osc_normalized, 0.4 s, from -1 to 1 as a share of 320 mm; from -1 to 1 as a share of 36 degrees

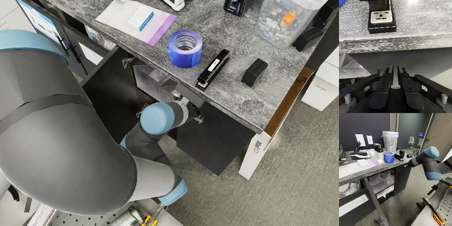R 684 -50 -60, 65 -4 -76, -7 -100 -1, 9. Camera 319 -217 713, 35 26 -90, 60 -80 0

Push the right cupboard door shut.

[-0.030, -0.001, 0.067, 0.007, 0.082, 0.003, -0.09]
